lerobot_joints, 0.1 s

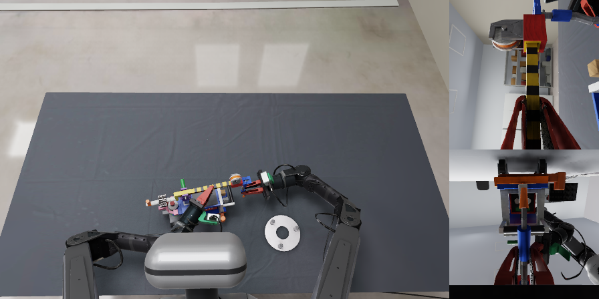R joints 10 145 -118 -97 72 63, 435 -136 120, -21 98 0, -98 -21 2, 15. L joints 3 153 -46 130 68 10, 407 -7 226, 83 -56 1, -1 -3 -100, 12. Camera 65 -30 1208, 45 -3 -89, -3 -100 2
{"right_j1.pos": 9.6, "right_j2.pos": 145.1, "right_j3.pos": -117.7, "right_j4.pos": -97.2, "right_j5.pos": 72.1, "right_j6.pos": 62.5, "right_grip.pos": 15, "left_j1.pos": 3.0, "left_j2.pos": 153.1, "left_j3.pos": -45.6, "left_j4.pos": 130.2, "left_j5.pos": 67.9, "left_j6.pos": 10.1, "left_grip.pos": 12}

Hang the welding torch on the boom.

{"right_j1.pos": 10.0, "right_j2.pos": 144.7, "right_j3.pos": -116.8, "right_j4.pos": -96.6, "right_j5.pos": 71.9, "right_j6.pos": 62.8, "right_grip.pos": 0, "left_j1.pos": 3.0, "left_j2.pos": 153.1, "left_j3.pos": -45.6, "left_j4.pos": 130.2, "left_j5.pos": 67.9, "left_j6.pos": 10.1, "left_grip.pos": 0}
